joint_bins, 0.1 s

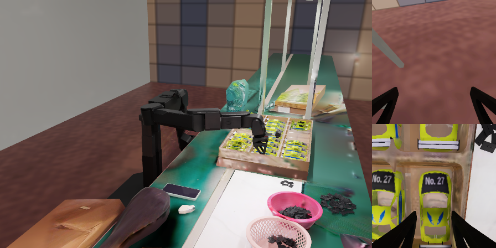R joints -99 27 99 -51 -100 -22 76, 771 -261 102, 26 2 -97, 2 -100 -1, 48. L joints 6 -8 -1 86 1 1 -35, 610 263 -228, 84 8 -53, 1 -99 -12, 99. Torso joints 200. Base. Camera 936 -1837 815, -33 88 -34, 94 35 0

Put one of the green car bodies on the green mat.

128 128 131 128 125 129 125 125 128 128 128 128 128 128 128 253 128 128 128 128
